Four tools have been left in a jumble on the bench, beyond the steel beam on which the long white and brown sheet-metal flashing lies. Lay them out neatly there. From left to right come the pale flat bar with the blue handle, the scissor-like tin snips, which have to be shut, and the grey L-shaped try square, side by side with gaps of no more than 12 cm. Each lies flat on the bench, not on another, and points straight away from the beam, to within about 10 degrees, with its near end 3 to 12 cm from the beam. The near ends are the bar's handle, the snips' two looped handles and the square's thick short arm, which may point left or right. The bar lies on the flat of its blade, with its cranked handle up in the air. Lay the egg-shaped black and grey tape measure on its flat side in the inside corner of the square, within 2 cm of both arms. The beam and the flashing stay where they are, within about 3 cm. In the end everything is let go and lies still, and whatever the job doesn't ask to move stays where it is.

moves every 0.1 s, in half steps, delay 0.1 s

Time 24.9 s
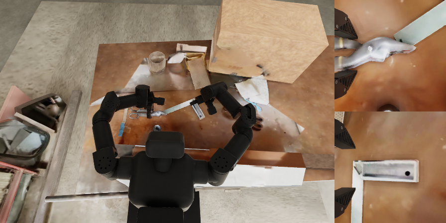C562 R556813439489591539410507458074e598728353 L469833423501600498482498402060e421725369

L496502501501500502482e495508497
L498502501501500502482
L500502500500498500482
hold
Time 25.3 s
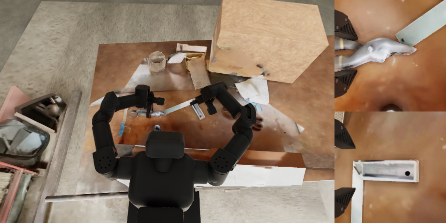C562 R556813439489591539410507458074e598728353 L469833423500600498481498402058e420726369

hold
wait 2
L498502501500500500520
L498500501500500500520
L485500504500478500516
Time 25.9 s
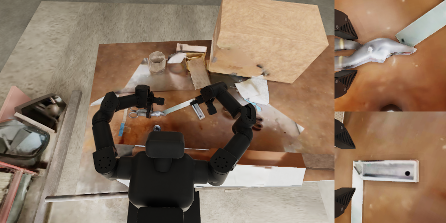C562 R556813439489591539410507458074e598728353 L468833423500600498481498402070e420726368

L470500511500458500507
L481500507500474500496
L497500503499494498495
L502500499499500498466
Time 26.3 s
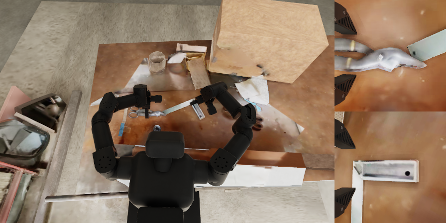C562 R556813439489591539410507458074e598728353 L464833424500600498499498400074e419727368

L502500499500500500468
L502500499500500500477
L502498499500500500480
L502498499500500500480
